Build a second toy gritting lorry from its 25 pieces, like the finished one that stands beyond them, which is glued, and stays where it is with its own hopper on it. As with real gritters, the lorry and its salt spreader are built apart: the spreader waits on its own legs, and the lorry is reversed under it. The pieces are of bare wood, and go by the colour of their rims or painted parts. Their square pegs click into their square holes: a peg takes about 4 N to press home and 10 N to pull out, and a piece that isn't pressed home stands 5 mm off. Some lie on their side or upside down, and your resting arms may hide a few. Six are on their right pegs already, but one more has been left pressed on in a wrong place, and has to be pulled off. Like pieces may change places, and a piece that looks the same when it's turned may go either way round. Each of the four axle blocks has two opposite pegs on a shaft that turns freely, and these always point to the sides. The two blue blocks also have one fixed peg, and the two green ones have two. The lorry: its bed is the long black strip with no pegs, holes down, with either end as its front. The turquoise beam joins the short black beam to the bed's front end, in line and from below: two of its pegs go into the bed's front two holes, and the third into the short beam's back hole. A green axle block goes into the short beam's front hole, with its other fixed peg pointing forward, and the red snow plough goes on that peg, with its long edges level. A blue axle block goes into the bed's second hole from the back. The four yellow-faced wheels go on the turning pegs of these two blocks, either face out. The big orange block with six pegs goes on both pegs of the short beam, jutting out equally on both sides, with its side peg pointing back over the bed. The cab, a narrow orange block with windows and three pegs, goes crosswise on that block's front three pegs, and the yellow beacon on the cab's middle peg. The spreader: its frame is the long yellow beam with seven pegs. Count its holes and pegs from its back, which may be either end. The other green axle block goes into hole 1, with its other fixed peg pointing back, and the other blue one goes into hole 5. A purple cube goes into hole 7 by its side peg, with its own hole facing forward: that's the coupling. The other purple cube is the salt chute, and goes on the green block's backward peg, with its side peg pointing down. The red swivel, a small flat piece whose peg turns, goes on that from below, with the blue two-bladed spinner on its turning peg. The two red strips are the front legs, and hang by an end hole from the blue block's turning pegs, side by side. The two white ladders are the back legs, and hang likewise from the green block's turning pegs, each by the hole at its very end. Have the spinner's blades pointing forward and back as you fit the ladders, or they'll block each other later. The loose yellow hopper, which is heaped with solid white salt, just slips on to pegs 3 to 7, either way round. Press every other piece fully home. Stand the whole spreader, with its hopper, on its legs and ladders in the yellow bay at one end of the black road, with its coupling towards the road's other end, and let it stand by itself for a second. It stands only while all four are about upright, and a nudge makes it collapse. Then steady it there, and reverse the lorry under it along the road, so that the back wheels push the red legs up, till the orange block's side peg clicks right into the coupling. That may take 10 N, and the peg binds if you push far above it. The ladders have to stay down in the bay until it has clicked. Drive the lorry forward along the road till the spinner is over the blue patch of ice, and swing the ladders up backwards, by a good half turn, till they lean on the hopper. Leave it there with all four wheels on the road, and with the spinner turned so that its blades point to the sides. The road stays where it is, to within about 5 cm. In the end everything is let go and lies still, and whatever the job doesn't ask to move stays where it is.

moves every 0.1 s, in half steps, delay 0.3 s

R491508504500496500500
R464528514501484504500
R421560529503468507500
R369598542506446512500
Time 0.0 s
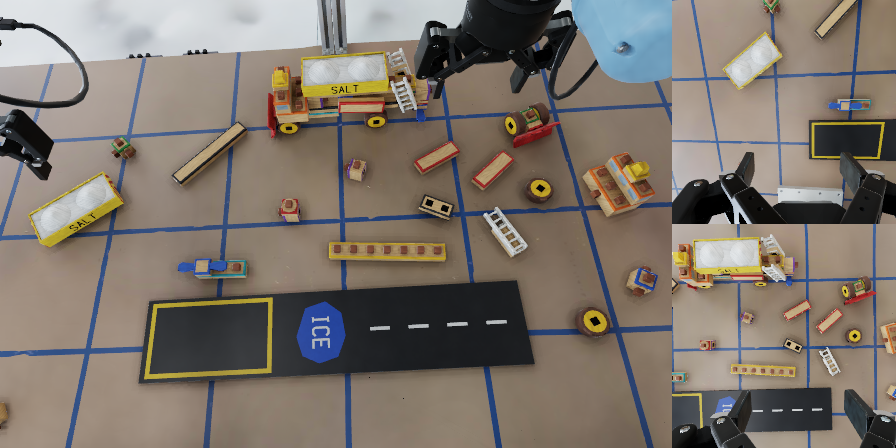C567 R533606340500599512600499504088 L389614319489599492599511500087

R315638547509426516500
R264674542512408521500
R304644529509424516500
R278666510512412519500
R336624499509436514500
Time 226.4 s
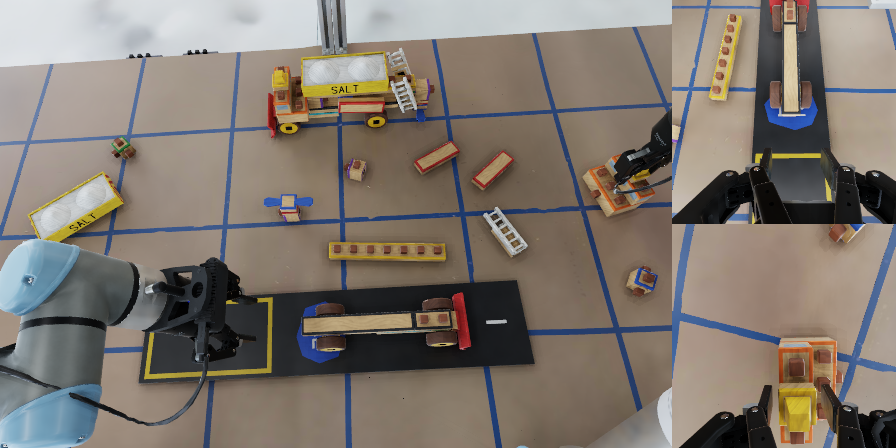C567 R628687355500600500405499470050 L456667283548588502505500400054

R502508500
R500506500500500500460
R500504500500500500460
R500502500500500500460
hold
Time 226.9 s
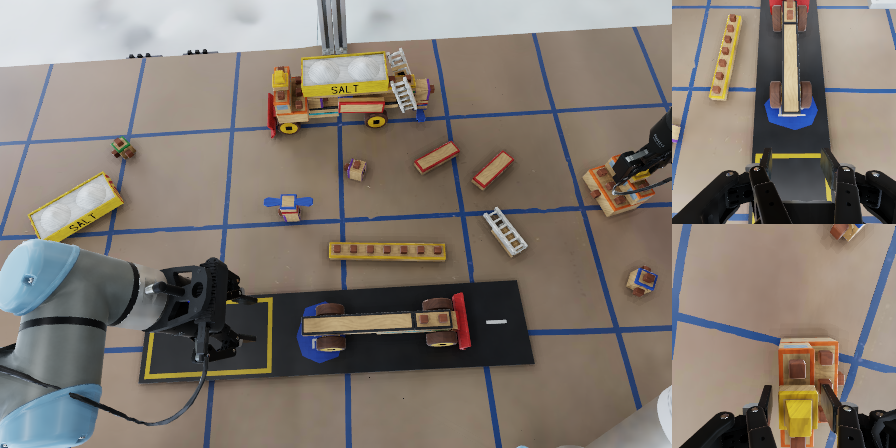C567 R628689355500600500405499470050 L456667283548588502505500400054

R502500500500500500461
R500494498500500500468
R501490496500500500468
R501490496500500500468
R500490498
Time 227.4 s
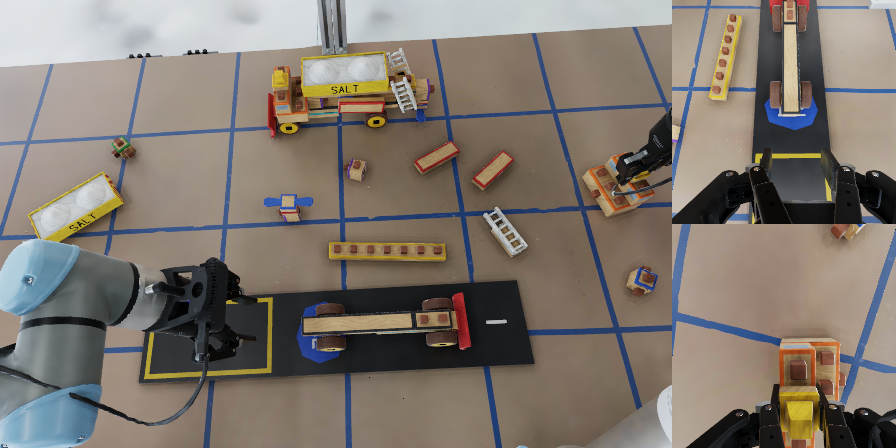C567 R628689355500600500405499470032 L456667283548588502505500400054

R500492498
R502492499
R502494499
R502496500
hold
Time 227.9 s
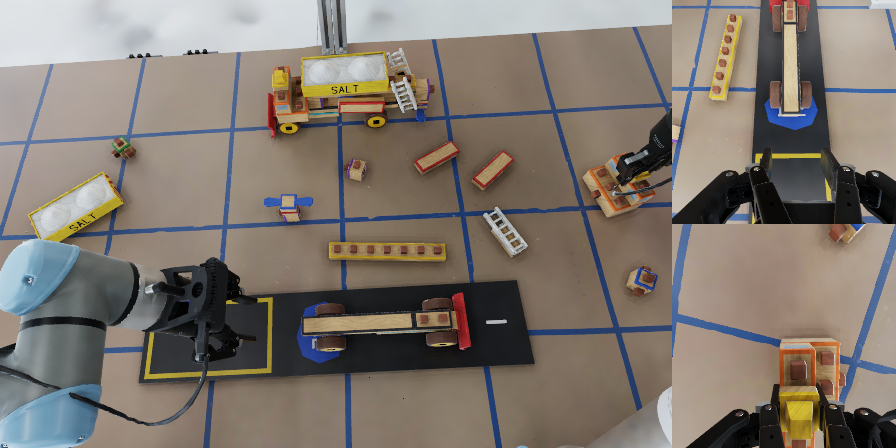C567 R627688355499600499405499470032 L456667283548588502505500400054

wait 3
R500498500
R500496500
R500488500
R500482500
R500472502
R500464502
R500460502
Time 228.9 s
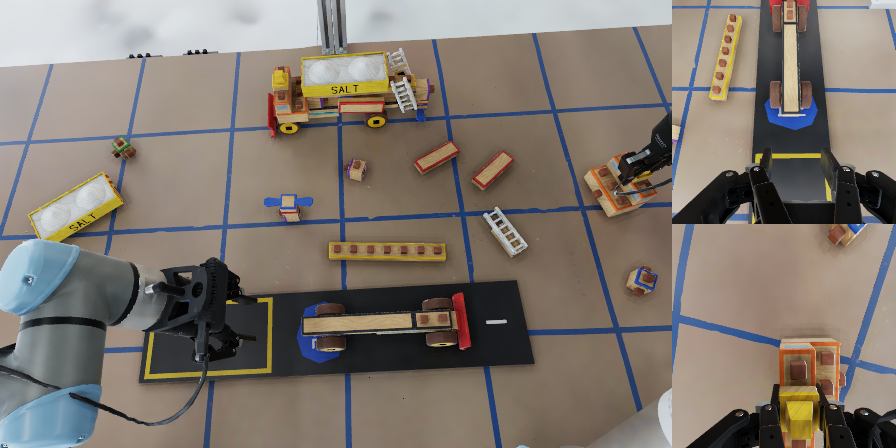C567 R628687355499600499405499470032 L456667283548588502505500400054

R500458500
R500460500
R500464500
R500470500
R500476500
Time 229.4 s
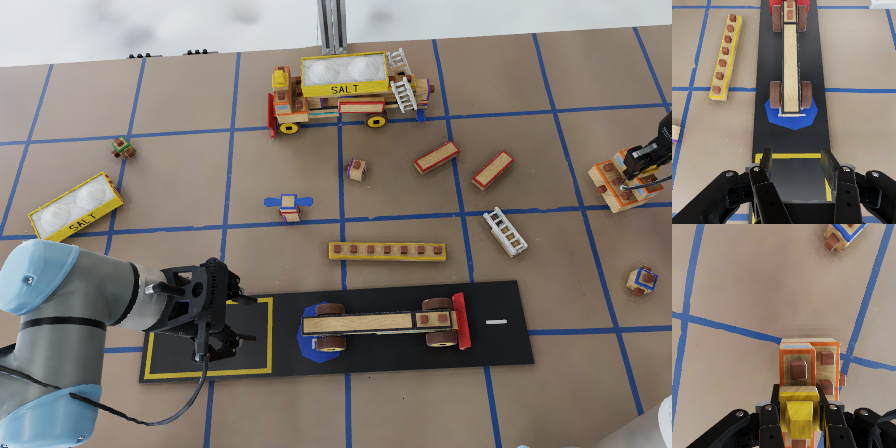C567 R628682355499600499405499470032 L456667283548588502505500400054

R500484500
R502490500
R501494502
R501496502
R500498502
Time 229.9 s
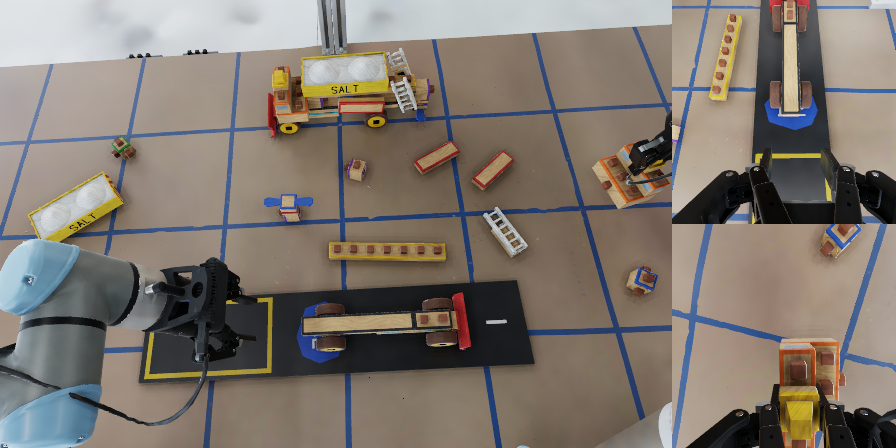C567 R628678355499600499405499470032 L456667283548588502505500400054

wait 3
R484498498
R443490491500504500490
R382480479500508500490
R313470459498514500490
R251460432498518500490
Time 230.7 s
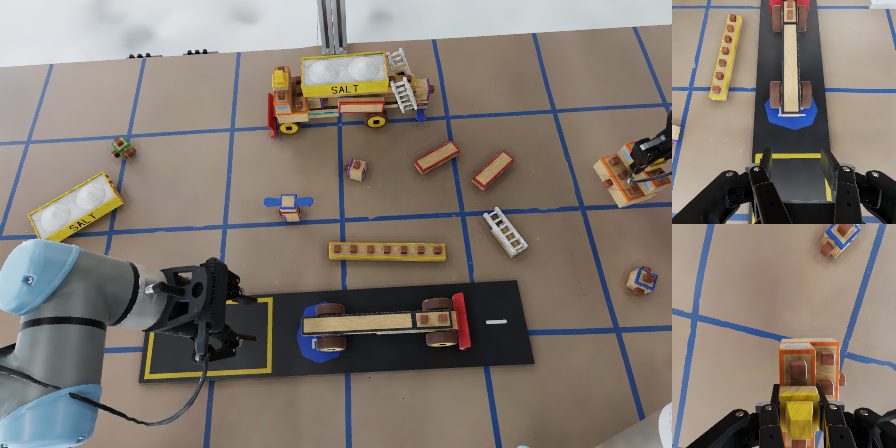C567 R627677355500600500405499470032 L456667283548588502505500400054

R291468437498514500490
R262464410500518500490
R244464381500520500490
R294472397500516500490
R278474368500518500490
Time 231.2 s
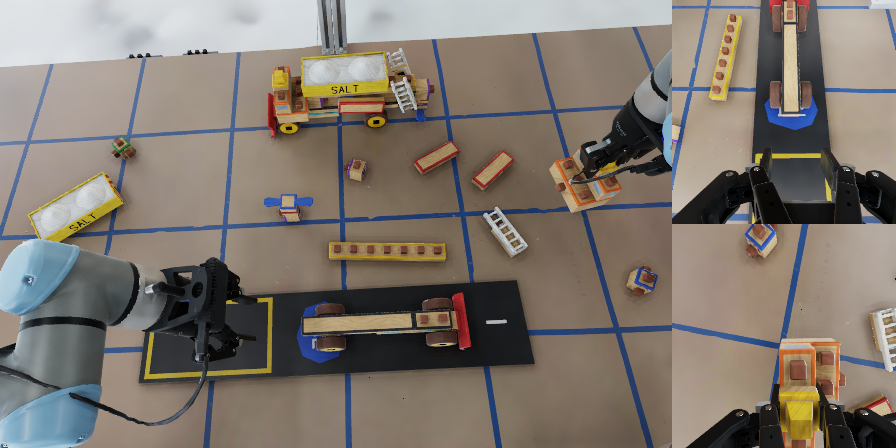C567 R601672349500600499403500476032 L456667283548588502505500400054

R280476344500520500490
R327484370498516500490
R329486354498516500490
R346490349498516500490
R364494353500516500490
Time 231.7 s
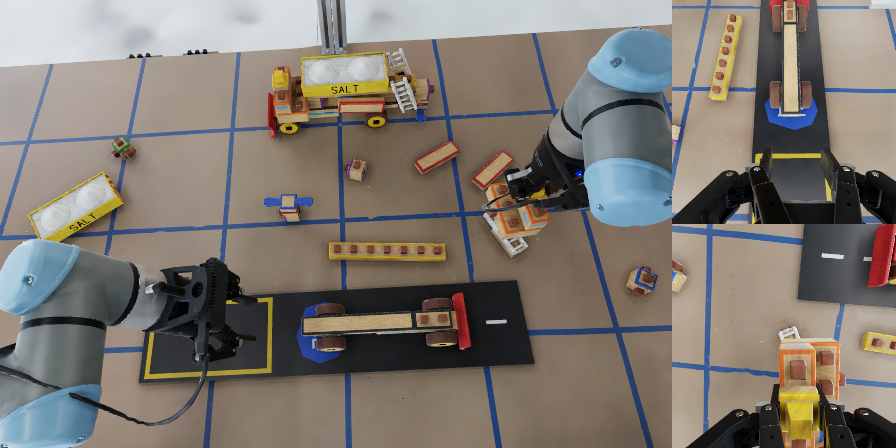C567 R567667332500600500401500485032 L456667283548588502505500400054

R393496377500512500490
R430500414500508500490
R461502448
R480502471
R491502486
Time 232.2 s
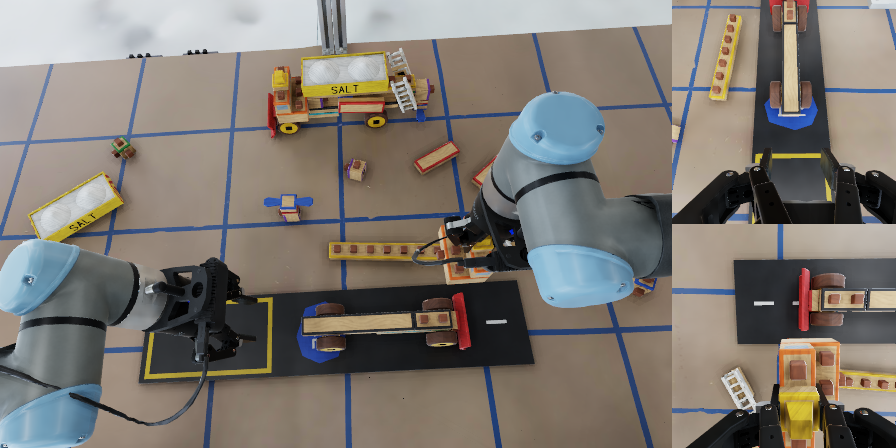C567 R546665313500600500400500493032 L456667283548588502505500400054

R496502491
R499504494
R501504496
hold
hold
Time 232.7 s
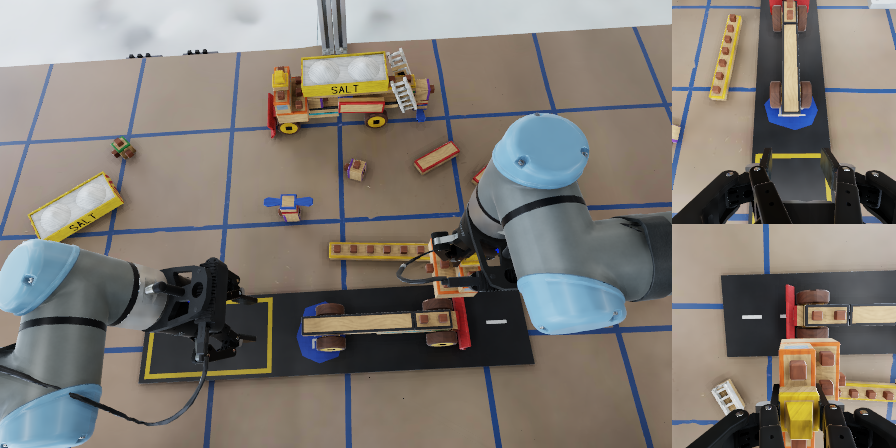C567 R541665307499600500400499495032 L456667283548588502505500400054

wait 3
R482504463
R452516390
R438522352
R446520368
R462514405
R480508446
